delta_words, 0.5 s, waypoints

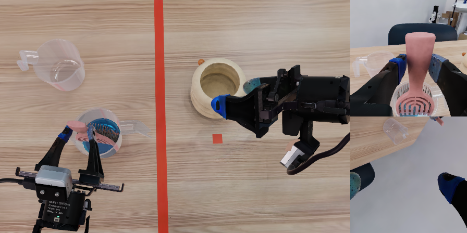R 80 550 176, -84 50 21, -54 -71 -46, 95. L -149 626 144, 15 -3 99, 99 0 -15, 27. Camera 819, 0 97 25, 100 0 0

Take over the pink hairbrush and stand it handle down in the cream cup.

R right 0 tipaway 0 L right 1 up 29 tipaway 0 close 27
